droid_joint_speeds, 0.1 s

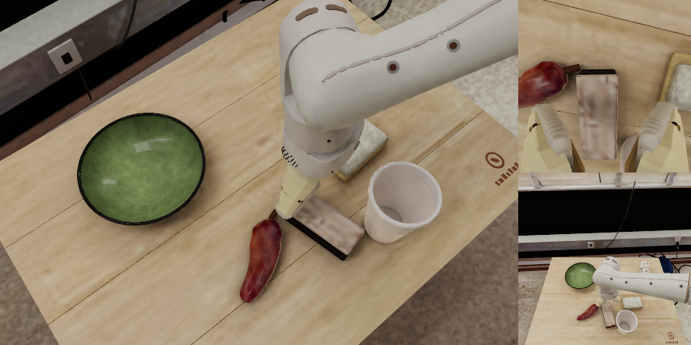R joints -18 47 70 93 -47 75 -127, 481 -33 95, 0 0 -100, 19 -98 0, 95. Camera 308 216 704, 35 -30 -89, -65 -76 1

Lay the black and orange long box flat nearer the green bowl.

[0.02, 0.02, -0.01, 0.02, -0.01, 0.00, 0.02, 0.36]
